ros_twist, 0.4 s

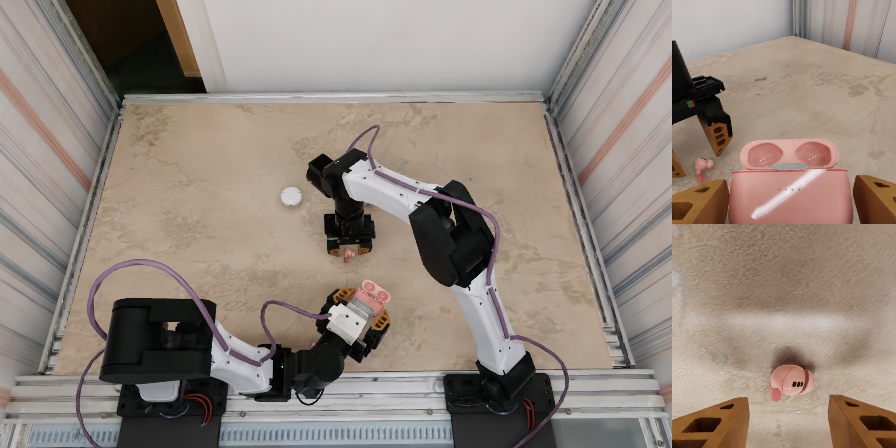R 294 -31 29, -18 -1 -98, 3 -100 0, 37. L 140 -57 118, 80 -58 -17, -59 -81 -3, 60. Camera -167 -7 962, 49 0 -87, -1 -100 -1

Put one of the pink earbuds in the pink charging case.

right_twist: {linear: {x: -0.001, y: -0.001, z: -0.023}, angular: {x: -0.01, y: 0.04, z: 0.01}}
right_gripper: {position: 0.037}
left_twist: {linear: {x: 0.000, y: 0.000, z: 0.000}, angular: {x: 0.00, y: 0.00, z: 0.00}}
left_gripper: {position: 0.019}
